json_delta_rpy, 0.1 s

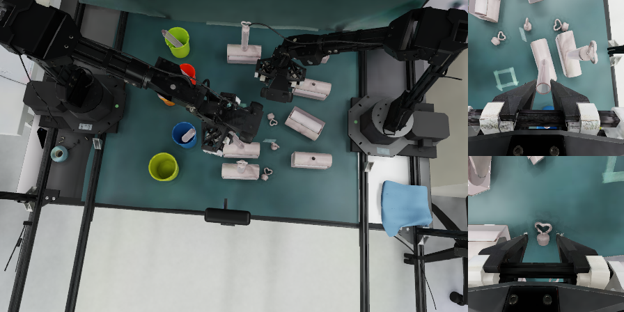R 117 -124 26, 0 0 -100, 12 99 0, 45. L -111 6 167, -8 -35 -93, -97 24 0, 20. Camera -315 -9 901, 20 1 -98, 8 -100 1

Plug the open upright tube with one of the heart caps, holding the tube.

{"right": {"position": {"x": 0.1, "y": 1.2, "z": -1.7}, "rotation": {"roll": -0.2, "pitch": 0.0, "yaw": 0.0}, "grip": 0.67}, "left": {"grip": 0.00}}
